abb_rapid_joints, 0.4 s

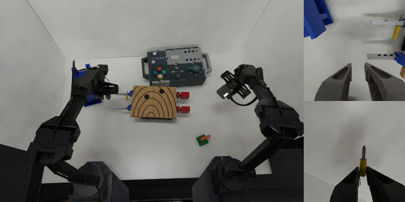R joints -11 15 16 -1 59 -135, 388 -368 136, -1 0 -100, 82 58 -1, 9. L joints -8 7 19 0 64 -3, 364 245 174, 0 0 -100, -9 -100 0, 18. Camera -20 32 1017, 39 -1 -92, -4 -100 -1
T_ROB_R: MoveAbsJ [-11.4,15.4,15.6,-1.2,58.6,-134.5], vmax, fine, tool0;
T_ROB_R: g_MoveTo 8.9;
T_ROB_L: MoveAbsJ [-8.3,7.1,18.6,-0.2,63.7,-3.3], vmax, fine, tool0;
T_ROB_L: g_MoveTo 18.3;

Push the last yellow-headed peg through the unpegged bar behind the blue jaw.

T_ROB_R: MoveAbsJ [-5.4,9.8,16.9,-0.8,62.5,-115.8], vmax, fine, tool0;
T_ROB_R: g_MoveTo 0.0;
T_ROB_L: MoveAbsJ [2.6,1.3,21.2,-0.4,66.5,7.0], vmax, fine, tool0;
T_ROB_L: g_MoveTo 18.2;
